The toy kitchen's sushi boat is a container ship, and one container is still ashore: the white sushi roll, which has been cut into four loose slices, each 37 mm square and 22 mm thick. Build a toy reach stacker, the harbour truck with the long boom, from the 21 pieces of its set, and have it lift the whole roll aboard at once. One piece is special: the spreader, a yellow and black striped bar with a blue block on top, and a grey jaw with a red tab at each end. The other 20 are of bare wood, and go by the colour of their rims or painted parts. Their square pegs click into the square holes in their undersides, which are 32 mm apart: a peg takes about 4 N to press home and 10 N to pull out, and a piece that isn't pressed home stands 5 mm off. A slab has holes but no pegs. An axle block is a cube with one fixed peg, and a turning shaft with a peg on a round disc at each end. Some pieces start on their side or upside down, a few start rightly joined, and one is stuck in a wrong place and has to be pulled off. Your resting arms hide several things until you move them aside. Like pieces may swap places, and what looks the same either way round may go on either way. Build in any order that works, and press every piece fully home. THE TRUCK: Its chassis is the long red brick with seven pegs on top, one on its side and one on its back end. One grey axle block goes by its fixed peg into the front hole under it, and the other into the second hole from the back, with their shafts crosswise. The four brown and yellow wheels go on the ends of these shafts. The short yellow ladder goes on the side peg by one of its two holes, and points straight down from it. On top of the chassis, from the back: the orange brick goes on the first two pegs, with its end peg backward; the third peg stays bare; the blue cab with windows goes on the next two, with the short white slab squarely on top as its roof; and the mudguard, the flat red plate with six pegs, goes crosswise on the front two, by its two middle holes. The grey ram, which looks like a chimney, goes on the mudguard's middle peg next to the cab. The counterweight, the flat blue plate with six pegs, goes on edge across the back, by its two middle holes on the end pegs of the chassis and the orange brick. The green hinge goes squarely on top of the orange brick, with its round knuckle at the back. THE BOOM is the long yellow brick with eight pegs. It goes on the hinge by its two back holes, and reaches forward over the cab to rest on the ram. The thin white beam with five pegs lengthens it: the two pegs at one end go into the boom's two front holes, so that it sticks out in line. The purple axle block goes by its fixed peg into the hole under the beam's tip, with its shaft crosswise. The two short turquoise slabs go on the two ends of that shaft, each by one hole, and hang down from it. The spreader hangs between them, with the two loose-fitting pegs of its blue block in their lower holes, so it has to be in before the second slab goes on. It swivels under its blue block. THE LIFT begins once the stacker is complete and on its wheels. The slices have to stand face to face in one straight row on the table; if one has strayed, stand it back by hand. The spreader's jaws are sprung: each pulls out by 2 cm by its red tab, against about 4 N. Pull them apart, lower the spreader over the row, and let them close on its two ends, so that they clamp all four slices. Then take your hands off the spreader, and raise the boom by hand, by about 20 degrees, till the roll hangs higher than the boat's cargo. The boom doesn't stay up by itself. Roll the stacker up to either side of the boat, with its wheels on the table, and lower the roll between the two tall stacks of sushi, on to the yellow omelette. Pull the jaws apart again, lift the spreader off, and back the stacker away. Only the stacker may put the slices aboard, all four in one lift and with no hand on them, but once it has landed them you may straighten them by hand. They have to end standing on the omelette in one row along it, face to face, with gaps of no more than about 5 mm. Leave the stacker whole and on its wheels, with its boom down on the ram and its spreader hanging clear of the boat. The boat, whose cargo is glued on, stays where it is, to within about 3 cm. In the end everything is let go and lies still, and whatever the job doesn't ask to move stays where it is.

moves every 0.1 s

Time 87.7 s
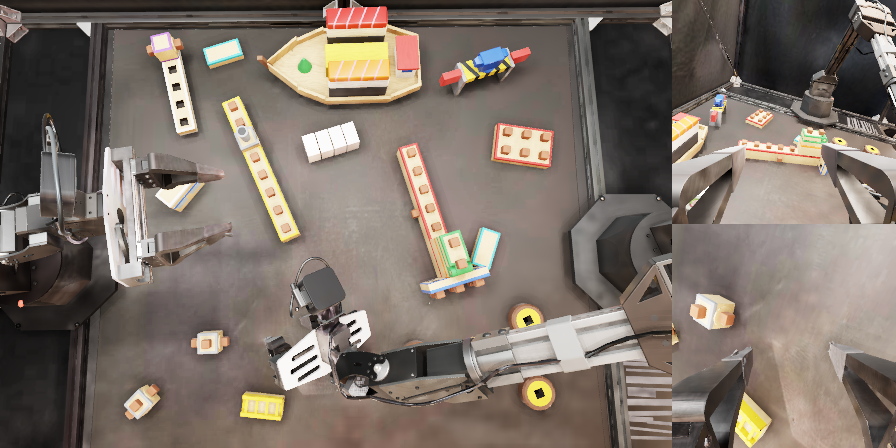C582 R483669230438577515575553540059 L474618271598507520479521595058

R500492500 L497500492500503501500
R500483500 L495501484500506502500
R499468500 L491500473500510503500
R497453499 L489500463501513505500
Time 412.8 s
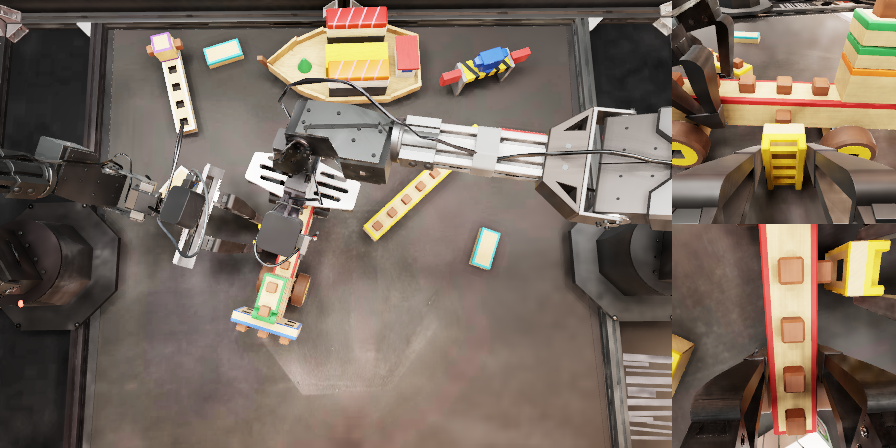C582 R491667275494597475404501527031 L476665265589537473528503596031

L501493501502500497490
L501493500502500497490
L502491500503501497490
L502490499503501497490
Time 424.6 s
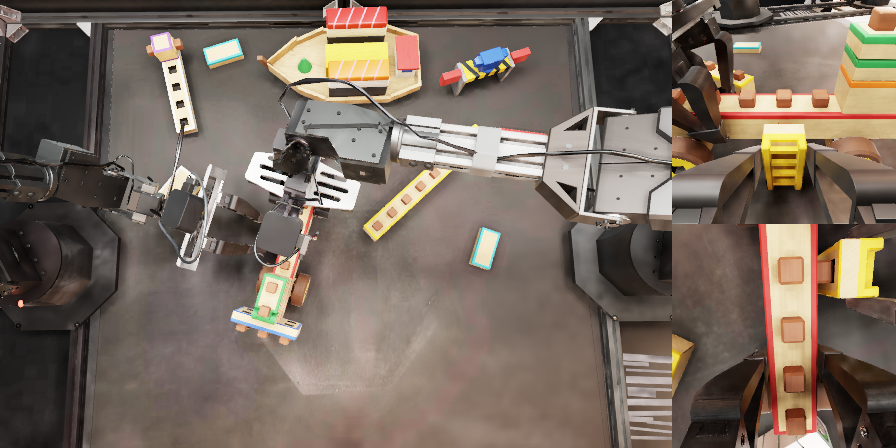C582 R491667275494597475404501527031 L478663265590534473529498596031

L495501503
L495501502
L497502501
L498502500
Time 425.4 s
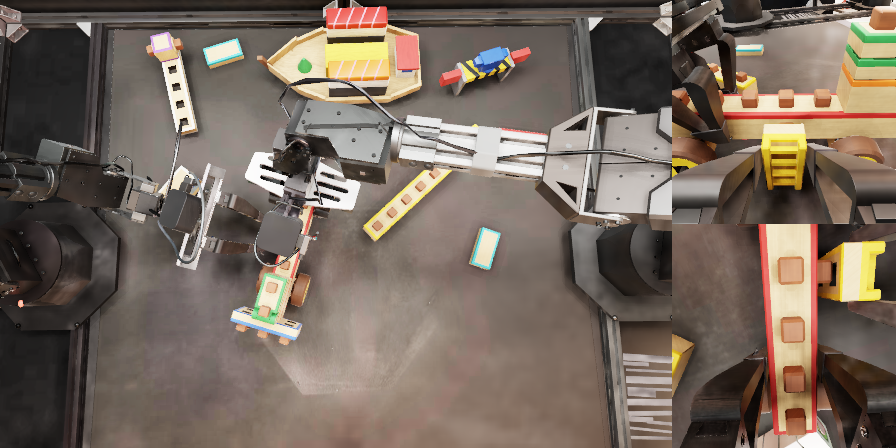C582 R491667275494597475404501527031 L478663265591533474528497596031

L499501499
L499501499
hold
hold
hold
L498501499
hold
L499501499
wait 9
L499501499
hold
L500501499
L501501499
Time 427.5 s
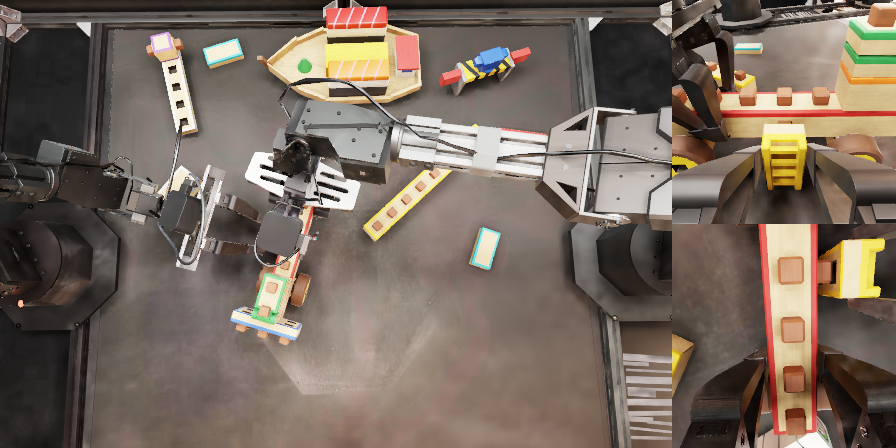C582 R491667275493597475404501527031 L478664265591533474528497596031

L502500499
L503500499
L503499500
L503500500
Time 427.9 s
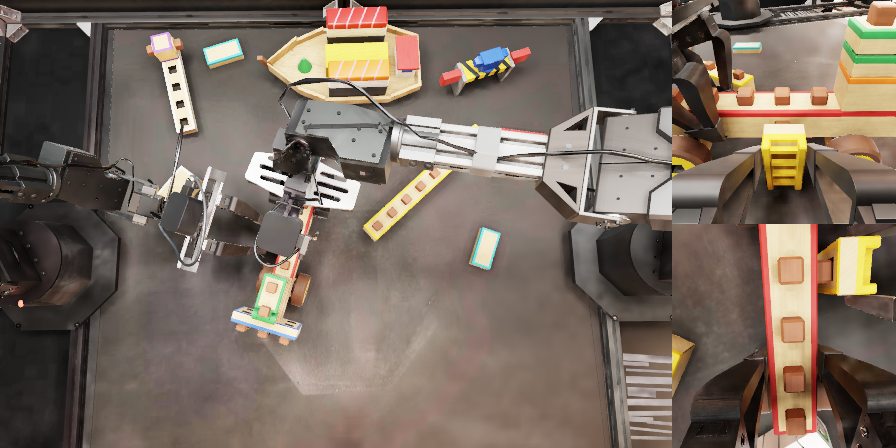C582 R491667275494597475404501527031 L478664265591534474528498596031

L503499500
L503499500
L503498500
L503498500
L503498500
L503498500
L503498500
L503498500
L503498500
L503498500
L503498500
L503498500
L503498500
L502498500
L502498500
L502498501
L502498500
L502498500
L502498500
L502497501
L502497501
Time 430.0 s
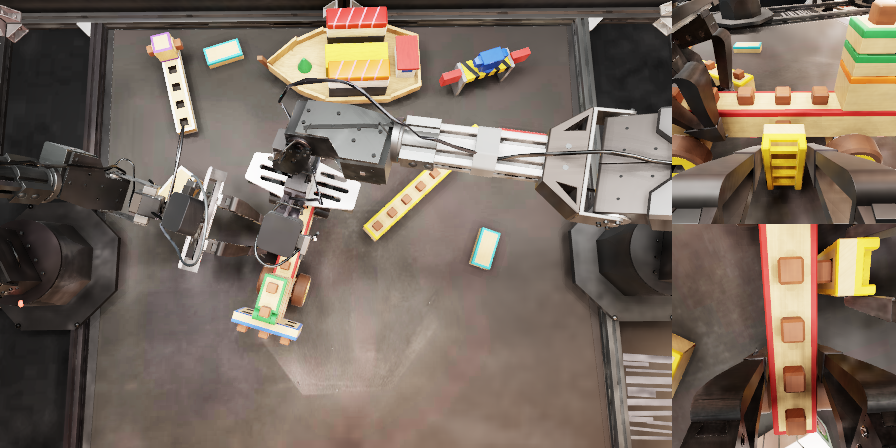C582 R491667275494597475404501527031 L479664265591534474528498596031

L502497501
L502496501
L502495502
L502495502
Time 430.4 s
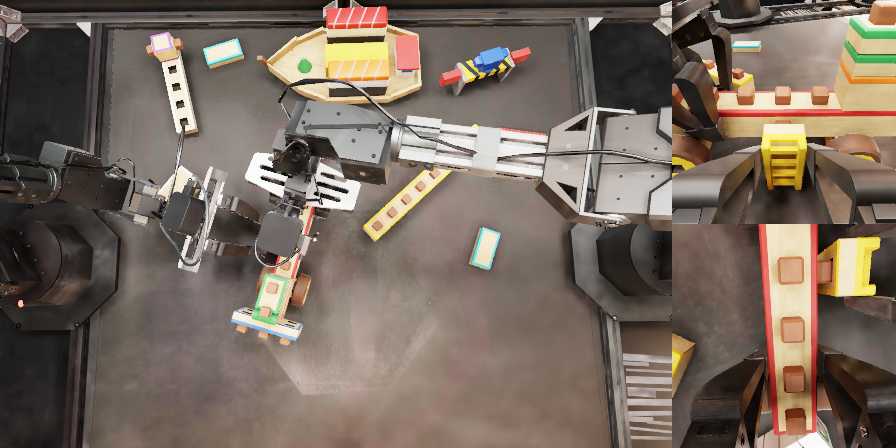C582 R491667275494597475404501527031 L479664264590534474528498596031

L502494502
L503494503
L502494503
L501495503
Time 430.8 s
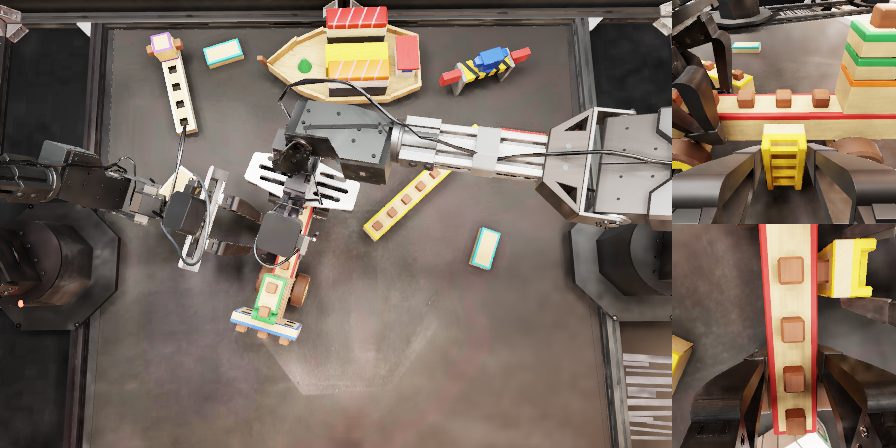C582 R491667275493597475404500527031 L479664265590534474529498596031

L501495503
L501494503
L501494503
L501495503
L502495503
L502495503
L501495502
L501495502
L502494503
L502494503
L501495502
L501495503
L501495502
L501495503
L501495502
L501495503
L501494503
L501494503
L501495503
L501495503
L501495503
L501495503
L501495503
L501495503
L501495502
L501496502
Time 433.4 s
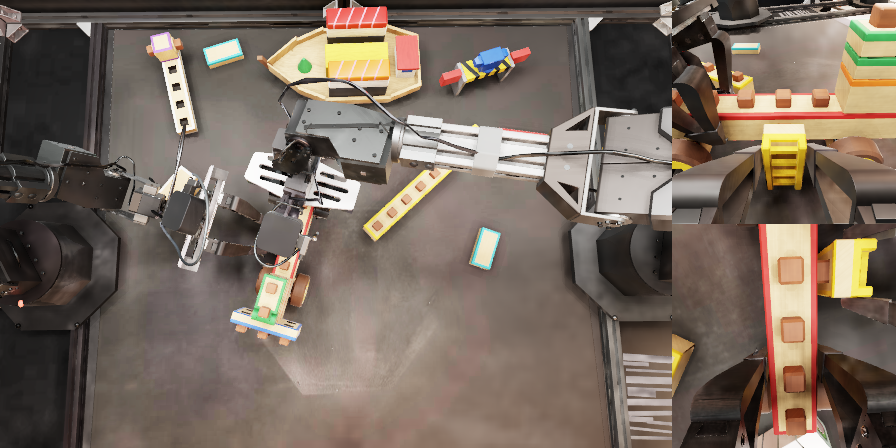C582 R491667275493596475404500527031 L479663265590534473529498596031

L501497502
L501497502
L501497502
L503497501
L505498500
R500502500 L506497501
R500502500 L507497500499499498490
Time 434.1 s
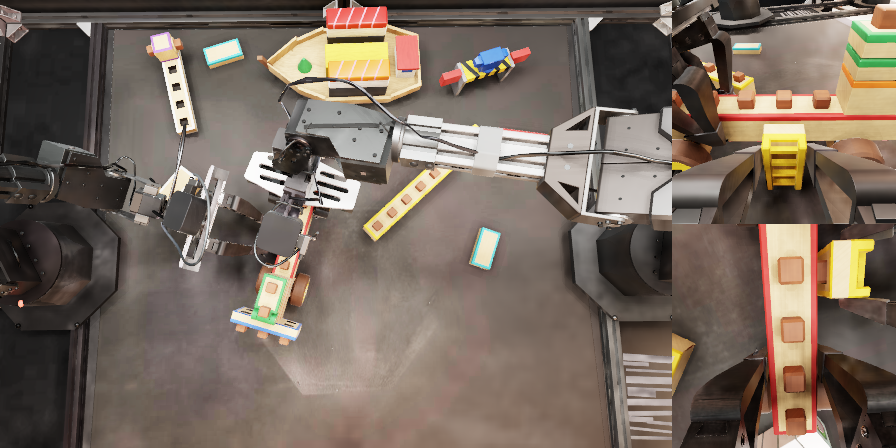C582 R491666275493597475404500527031 L479663265590534474528498596031

L508497499
L509497499
R500502499 L510497499
R500502500 L510497498
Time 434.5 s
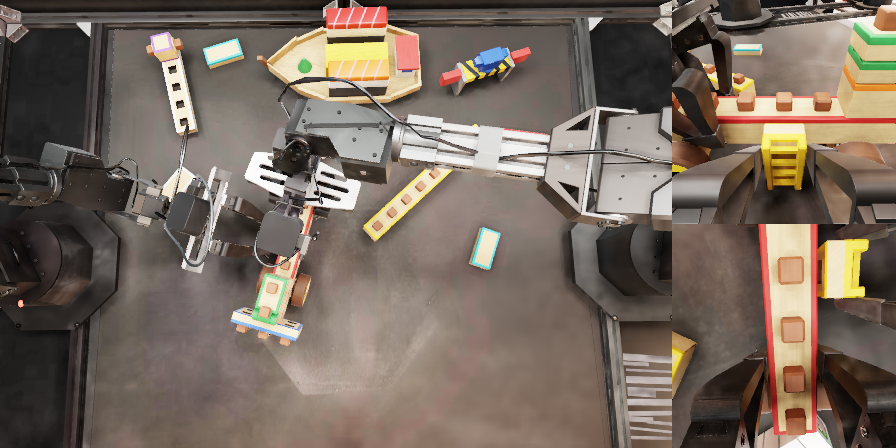C582 R491666275494597475404501527031 L480663264590534474528498596031

R499502500 L511497498500500497490
R499502500 L511497498500499497490
R499502500 L511497498
R498502500 L511497498
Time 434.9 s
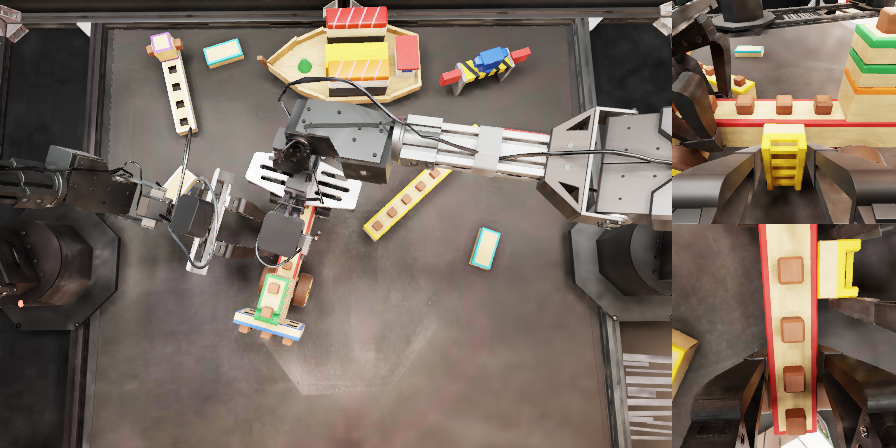C582 R492666275495597475403501526031 L482663264591533476527498596031

R497502500 L511497497
R497501500 L512497496
R496501500 L511496497
R496501500 L510496498
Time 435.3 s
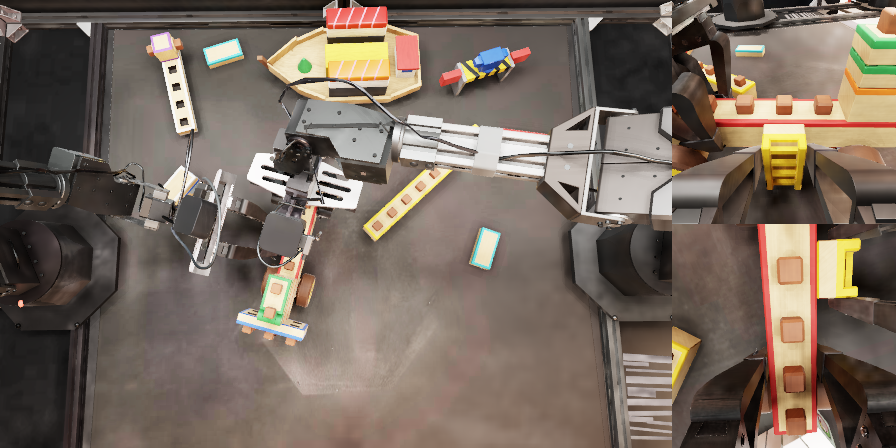C582 R493667275496597475403502526031 L483664264591534476526498597031

R495501500 L509496498500501497490
R495501500 L510495497500501497490
R495501500 L509495497500501497490
R495501500 L509495498500501497490
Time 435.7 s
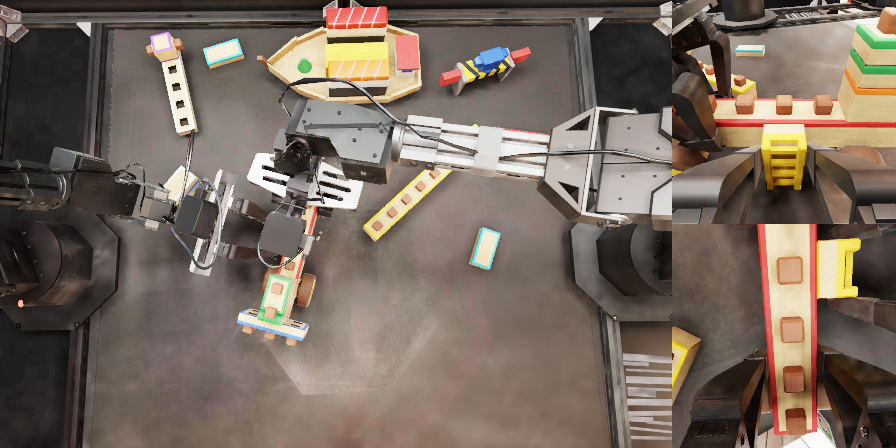C582 R493667275496597475403503526031 L483664264591534476526498597031

R494500500 L509495497500501497490
R495501500 L509495497500501497490
R494501500 L505495499500501497490
R494500500 L502495500500501497490
R494500500 L501495500500501497490
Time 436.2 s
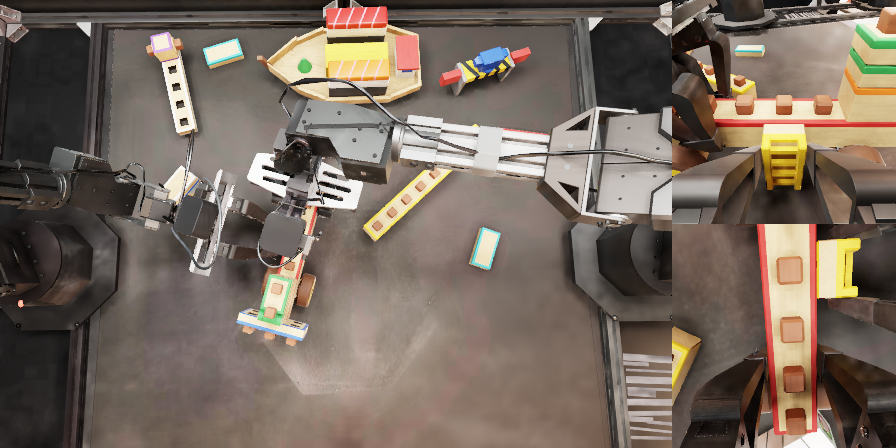C582 R493667275496597475403503526031 L483664264591534476526498596031

R494500500 L498496501
R495500500 L496496502
R496501500 L495496502
R497501501500500501519 L497496502500500498517
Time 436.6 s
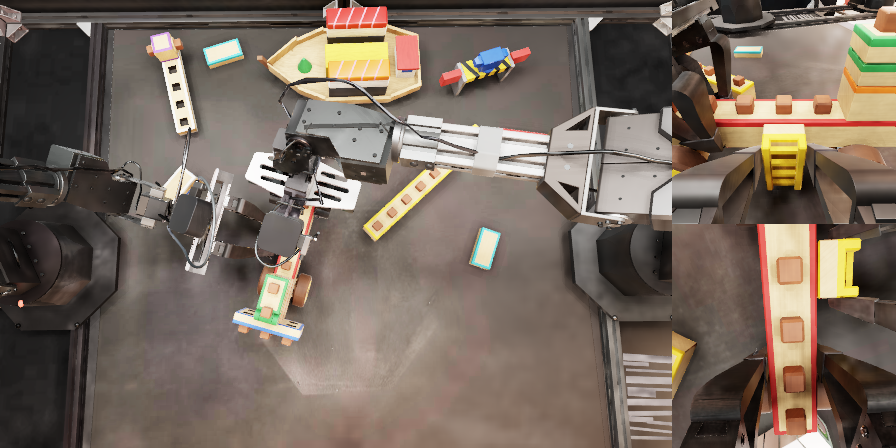C582 R491667275494597475404501527032 L481663264591532475527498596032

R499501500500500500519 L498497501500500498517
R499501500500500500516 L499498501500500499514
L498502501
L498503501
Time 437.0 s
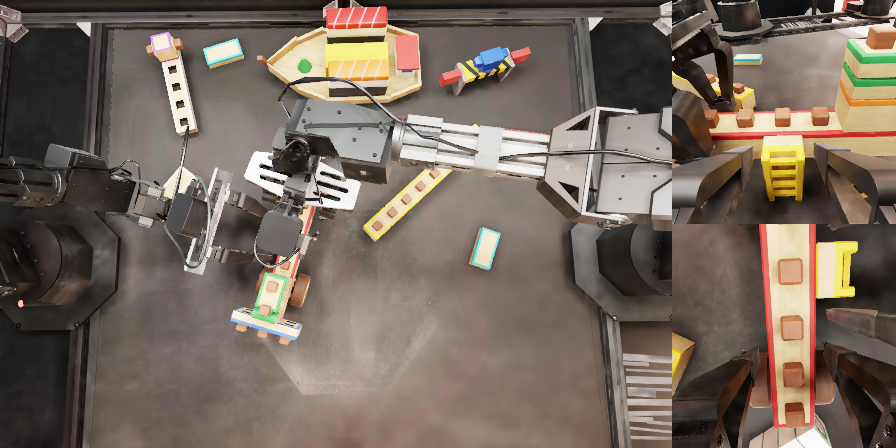C582 R491666275493597475404500527049 L482662264592530474528497596046

R500502500 L498504502
R500502500 L498504502
R500502500 L498504502
R500502500 L498504502
L498504502
L498504502
L498504502
L498504502
L498504502
L498503501
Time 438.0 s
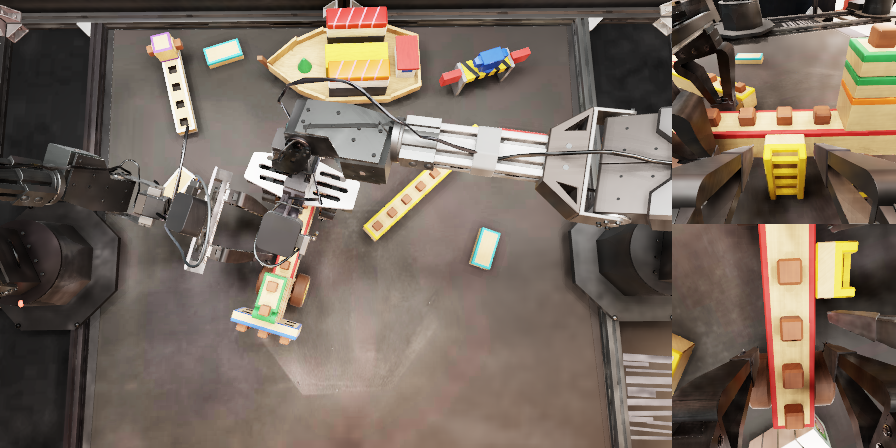C582 R491667275493597475404500527049 L482662264592531475528497596046

L499502500
L499502500
L498502500
L499502500
L499502500
L498502499
L498502499
L499502500
L499502500
L498502499
L498502499
L499502498
L499501498
L499502498
L499502499
L498502499
L499502498
L492497500
L485492502
L477486506503496501506
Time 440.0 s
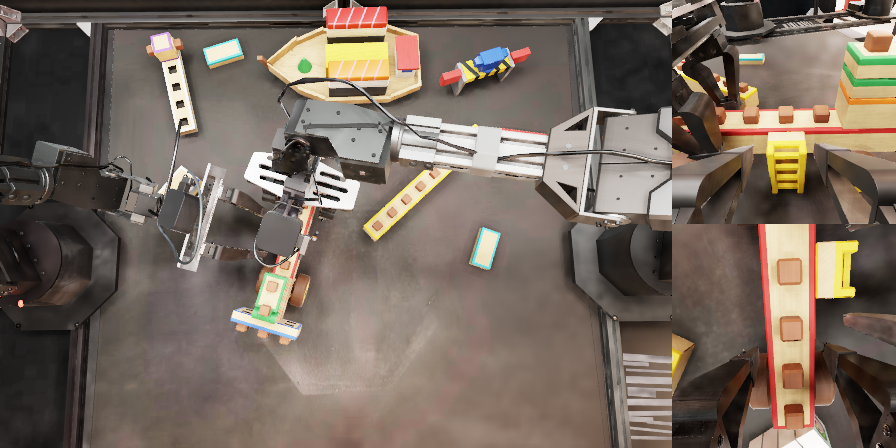C582 R491667275493597475404500527049 L479659265592531476526497596048

L473482507507493502506
R501492501 L473482506511490504500
R501484503 L474484506514487505500
R507473505501502500490 L473492506511485508500
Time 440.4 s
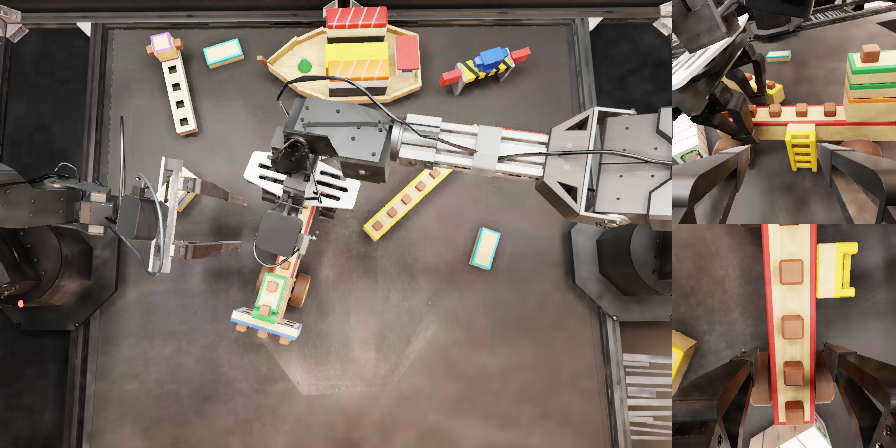C582 R492665275495597475404502527047 L470652269593536494512483598052

R513464509501505500490 L471498506507484510500
R525465512502509501494 L474502506503486510500
R535473514503513500500 L478505505500488509500
R537481513503514500500 L482505504499490508500
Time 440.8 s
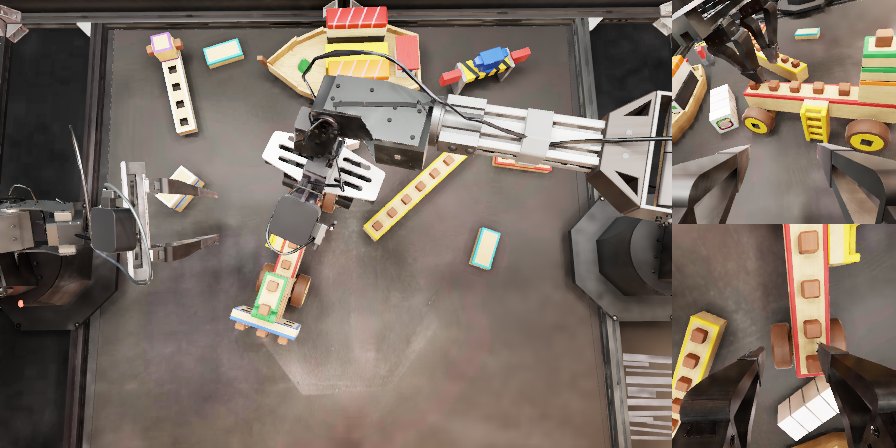C582 R500656279493597477407502537039 L461650272589544512497479598052

R539486511503515500500 L484506503497491507500
R541489511503516499500 L486505502496492507500
R534492509503514500500 L489505502496493506500
R535493509503515499500 L490505501496493507500
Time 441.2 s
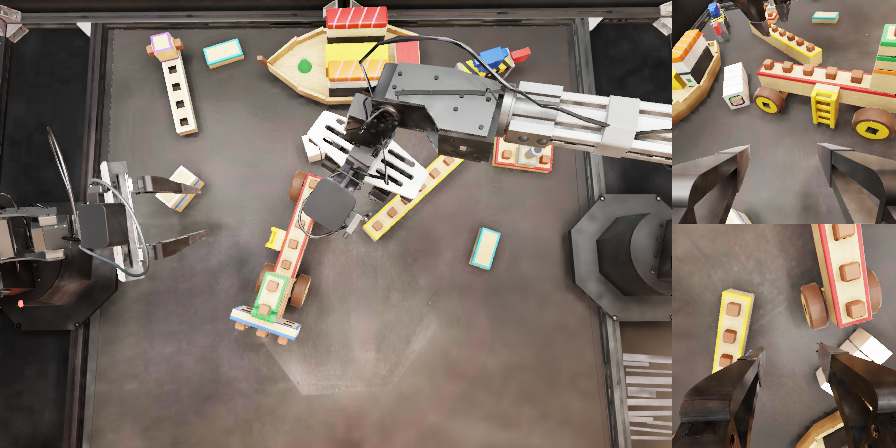C582 R512653282490598482416501554039 L456651273584550520488482598052

R538495509503517498500 L489504502496493508500
R530495508502513499500 L493502501497495506500
R531496509502514499500 L493500502495493507500
R536496509503518498500 L491500503493491509500
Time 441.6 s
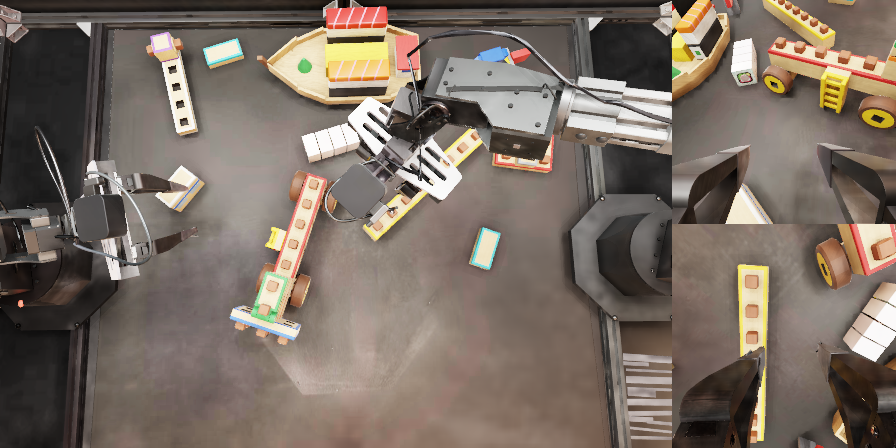C582 R523652285489598487427501568039 L452652274578558525479487597052

R527497507502513498500 L494499502496494507500
R529498508502513498500 L492499502494493508500
R535499509502517497500 L490498504492490511500
R541497510503521497500 L487499504490488514500
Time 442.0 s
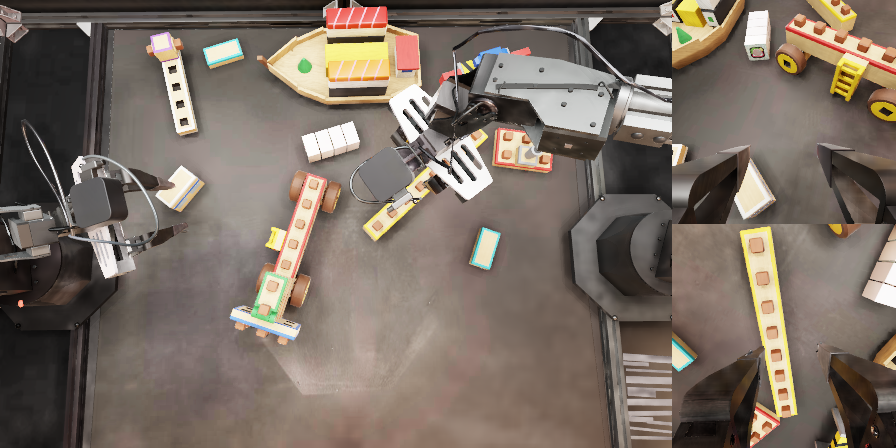C582 R533650288489599491442501581039 L447651276568567528468493595052

R543497510502521497500 L487500504489487515500
R543498511502521496500 L488500503489487515500
R544498511502521496500 L488500504489487515500
R544499510501521495500 L488500505489487515500
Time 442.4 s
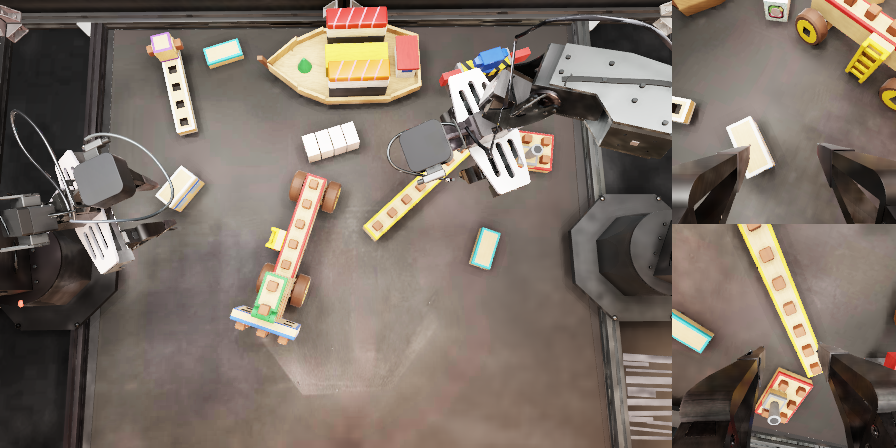C582 R547648292491599496465500594039 L442652276552581527454500589052

R545499510501520495500 L488501506490487515500
R532502507500514496500 L493501505493491511500
R532502507500513496500 L494501504493492510500
R537502506500515495500 L493500505492490511500
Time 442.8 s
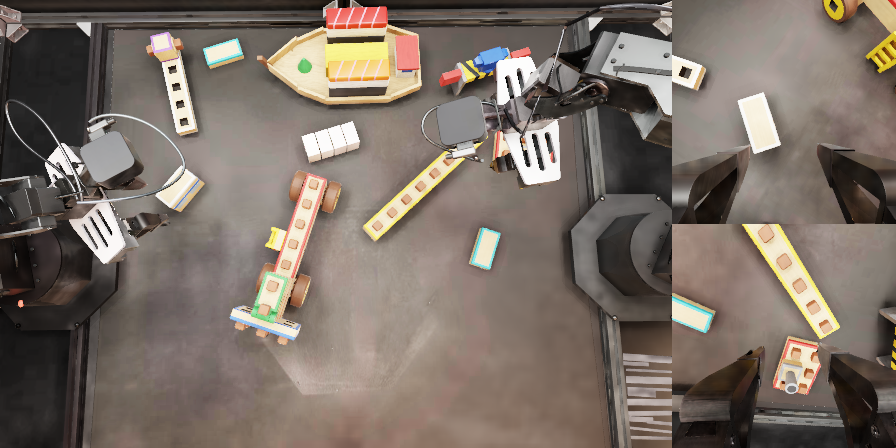C582 R559647295493600499484500599039 L439652277538590523443503582052

R534502506500513496500 L493500505494492510500
R536503507500513496500 L494500504494492509500
R539503508499514496500 L493501504493492510500
R541503509499514496500 L493501505492491510500
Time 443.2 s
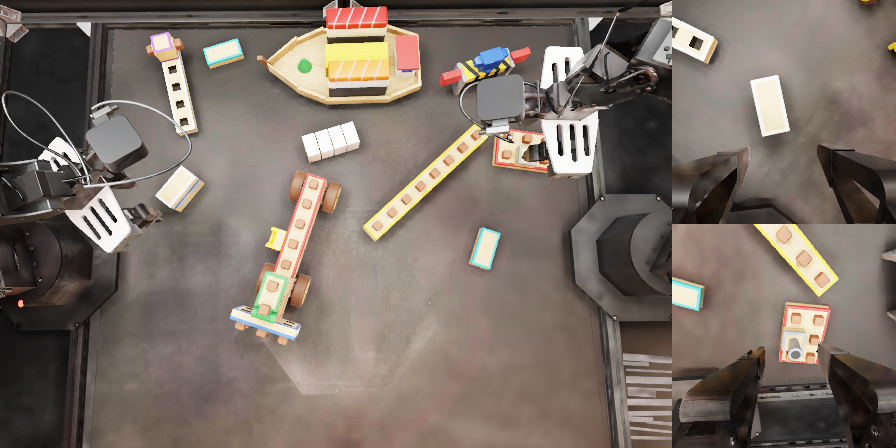C582 R571646298496600500500500600039 L435652278526595518434504575052

R540510508499512496500 L491502506491490511500
R535515506499510496500 L491502505491490511500
R527515504499508497500 L493502505493492510500
R516518502499504497500 L495505504492493510500
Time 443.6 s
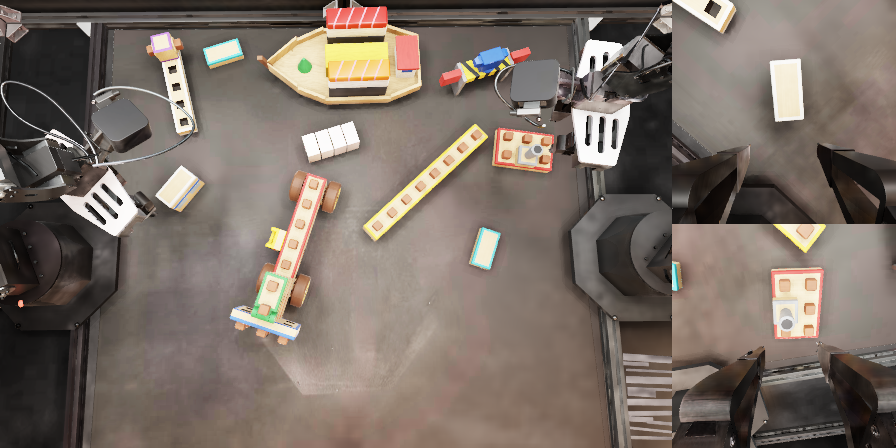C582 R581648301498600500512500599039 L432654279514598510425504567052

R508522499 L496506504492493511500
R504522498 L495507503492494511500
R504517498 L498504503495497507500
R503512499 L500505503498499504500
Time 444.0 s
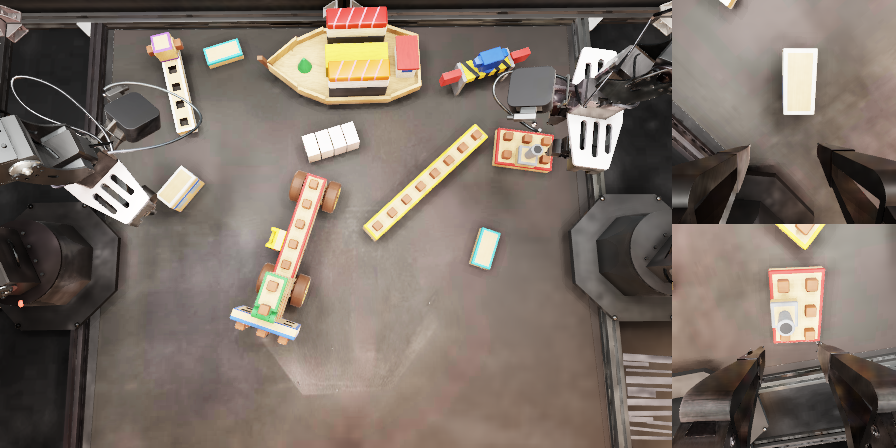C582 R582652301498600501513499599039 L430656280505600503421502561052

R504509498 L501507503
R504508498 L501509502
R504508498 L500510501
R503507499 L499511501
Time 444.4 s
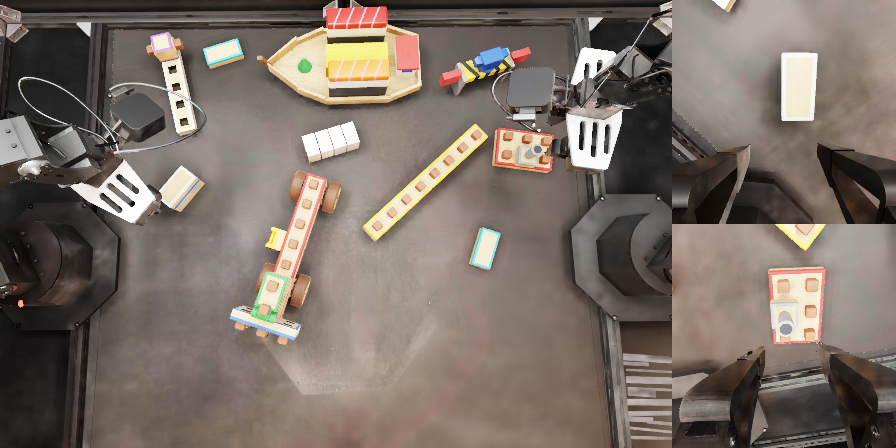C582 R582652301498600501513499599039 L431658280505600503421502561052

R503507499 L498512500
R503507499 L498509500
R503507499 L498506501
R504507498 L498505501
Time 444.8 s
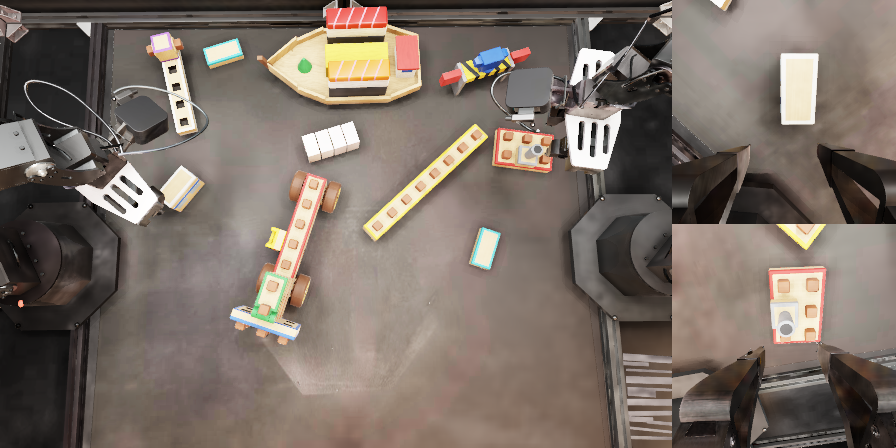C582 R582653301499600500513500599039 L431659280505600503421502561052

R503506498 L498504501
R502503500 L498504500
R502503500 L498503500
R502503500 L498503500
R502503500 L498503501
R502503500 L498503500
R502503499 L498503500
R502503499 L498503501
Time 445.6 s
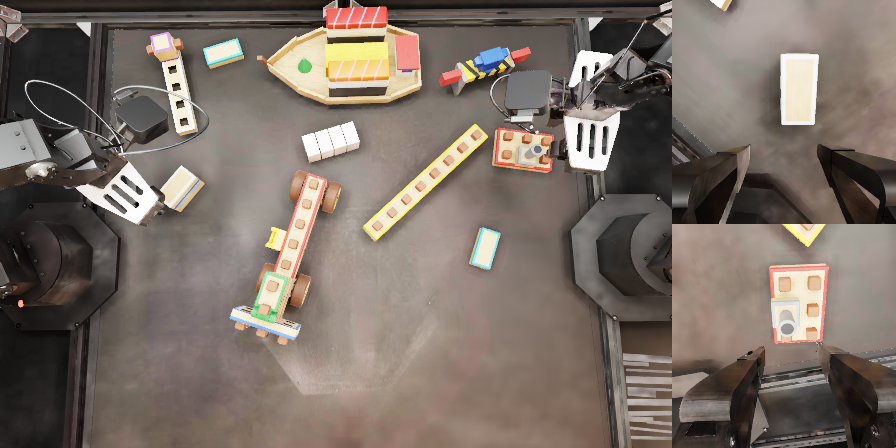C582 R582654301499600500513500599039 L431659280505600503421502561052

L498503500
L497504500
L498503501
L498503500
L498503500
L498503500
L498503501
L498503501
L498503500
L498503500
L498503500
L498503500
L498503501
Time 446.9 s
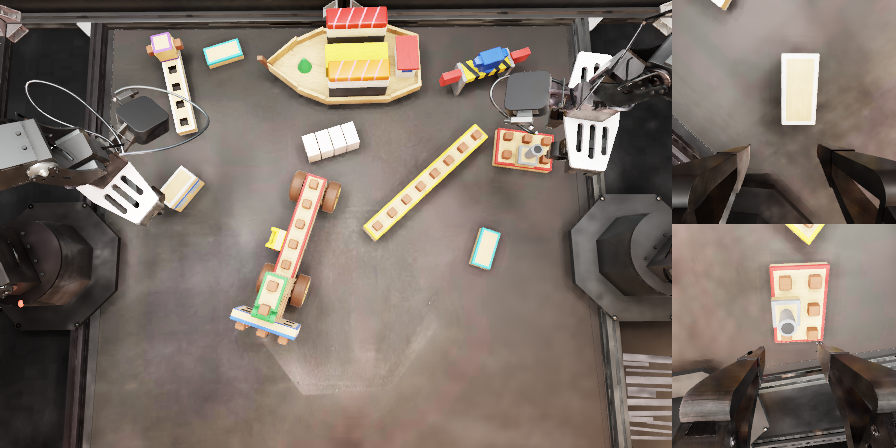C582 R583654301500600499513501599039 L431660280504600503421502561052

L498503500
L499502500
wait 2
R500506500 L504505503
R501513500 L509509507
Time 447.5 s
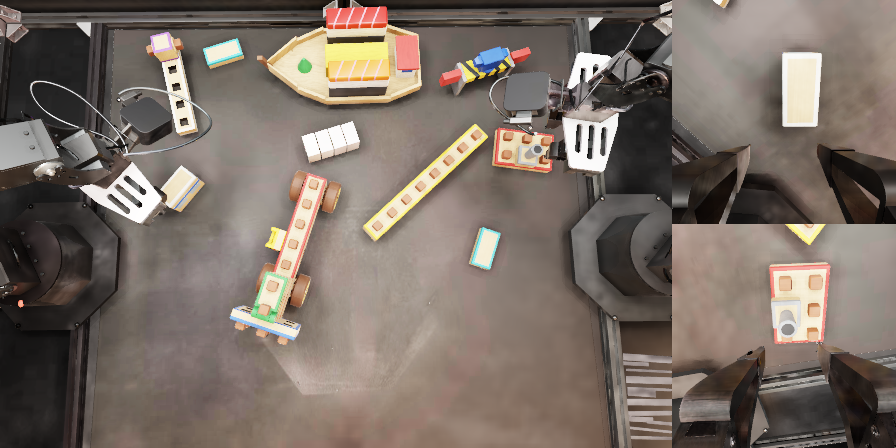C582 R583656301500600499513501599039 L431661281503600502421501561052

R502521499 L517514511
R502525500 L522515514
R502518499 L518510512
R501514500 L515510510
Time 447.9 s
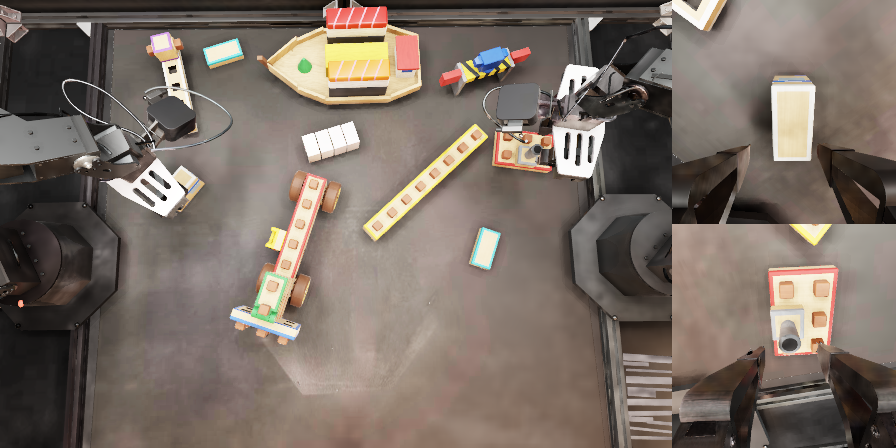C582 R583662300500600499513501599039 L436667284502600502421500561052

R500512500 L513511509
R500511500 L513512508
R500509500 L511510507
R501506499 L508505506
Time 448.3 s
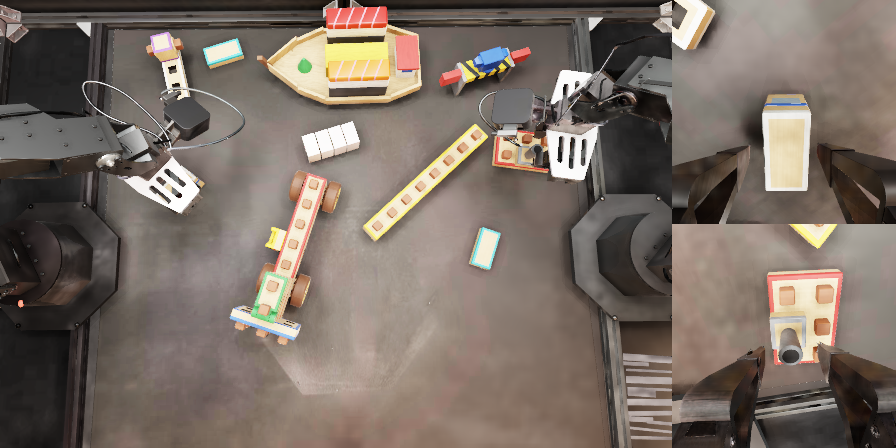C582 R583666300500600499513501599039 L439671286502600502421500562052

R501503499 L505504504
L504504504
L504506503
L502507502
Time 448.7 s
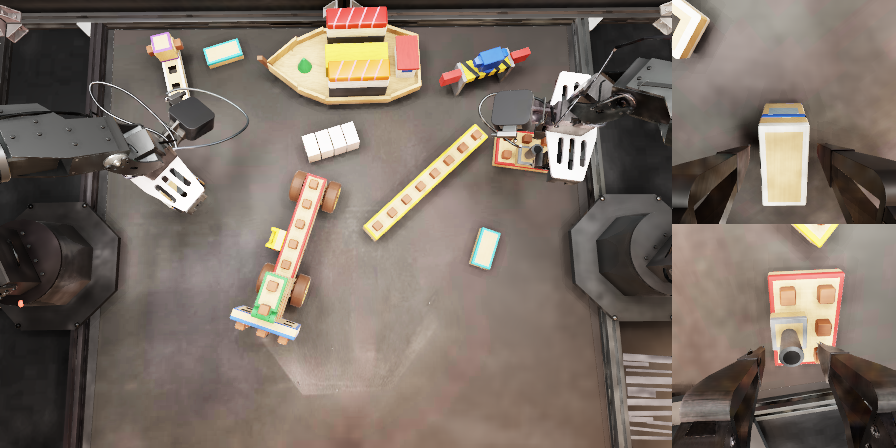C582 R583666300500600499513501599039 L440673286503600502421501562052

L502507502
L500507501
L499504501
L498502501
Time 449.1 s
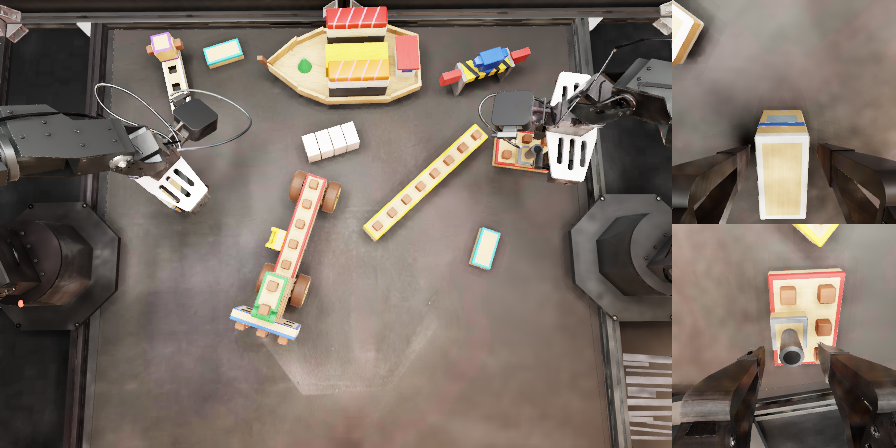C582 R583667300500600499513501599039 L441675287503600503421501562052

hold
hold
L498502499499499501500
L497504498498499502500
L497504498498499502500
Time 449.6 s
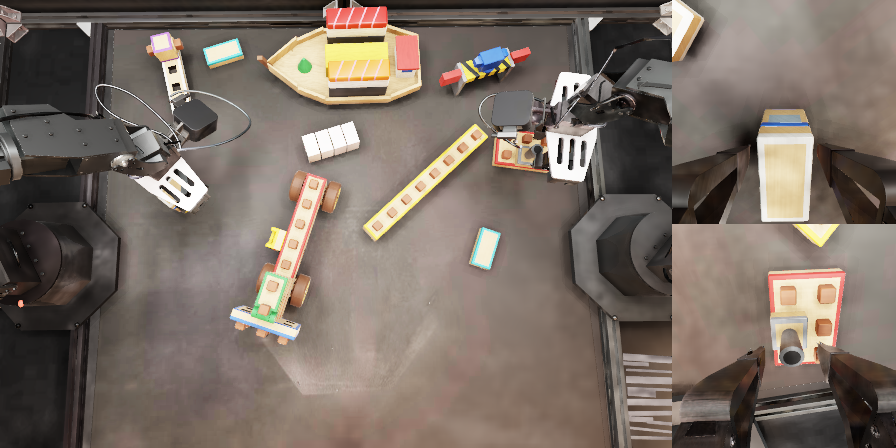C582 R583667300500600499513501599039 L440676287502600502421501561052

L498503499
hold
hold
hold
hold
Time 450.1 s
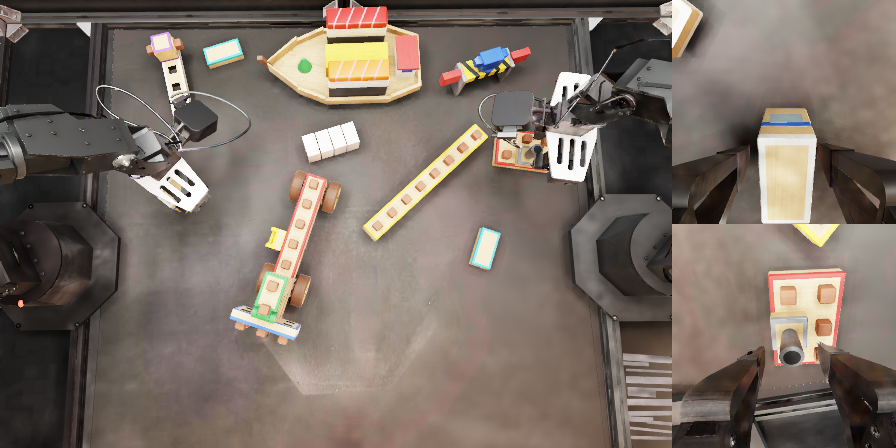C582 R583667300500600499513501599039 L440677286501600501420500561052

R499500500500500500461 L500499500500500500460
R499500501500500500461 L500499500500500500460
R500500500500500499476 L500499500500500500461
R500500500500500500485 L500500500500500501470
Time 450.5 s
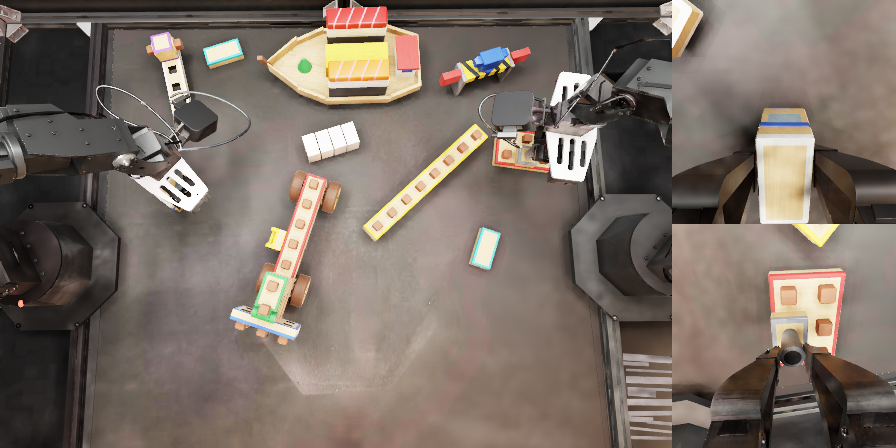C582 R583667300500600499513501599016 L440677286501600501420500561031

R500500500500500500485 L500500500500500501470
R500500501500500500485 L500499500500501500470
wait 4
R500492500
R500484500
R499470501
